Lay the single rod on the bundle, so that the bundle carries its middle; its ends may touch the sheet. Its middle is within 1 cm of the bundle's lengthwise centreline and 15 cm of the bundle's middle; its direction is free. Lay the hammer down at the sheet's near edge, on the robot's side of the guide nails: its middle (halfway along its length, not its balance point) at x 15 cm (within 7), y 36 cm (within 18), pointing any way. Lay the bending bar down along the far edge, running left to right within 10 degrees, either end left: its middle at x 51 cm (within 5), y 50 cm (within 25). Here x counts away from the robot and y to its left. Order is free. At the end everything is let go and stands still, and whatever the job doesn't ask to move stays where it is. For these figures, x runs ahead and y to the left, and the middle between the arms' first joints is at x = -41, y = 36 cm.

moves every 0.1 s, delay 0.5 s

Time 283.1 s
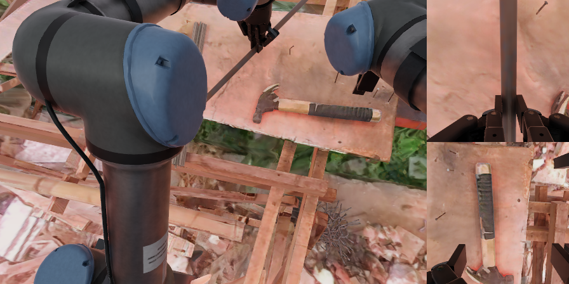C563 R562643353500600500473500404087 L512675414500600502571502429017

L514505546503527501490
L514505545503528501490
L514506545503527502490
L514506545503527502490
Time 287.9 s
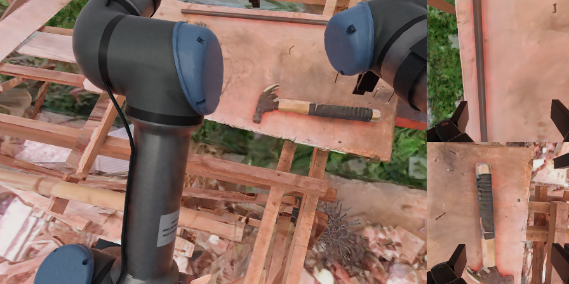C563 R562643353500600500473500404087 L516661449504599513474514404087

hold
hold
hold
hold
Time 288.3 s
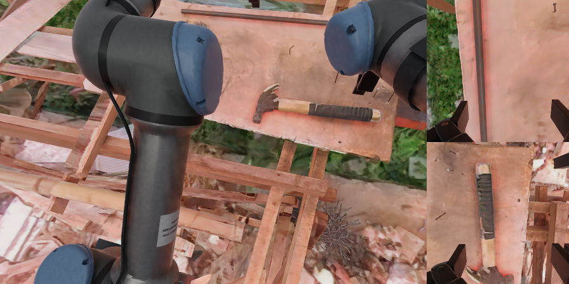C563 R562643353500600500473500404087 L516661449504599513474514404087

done
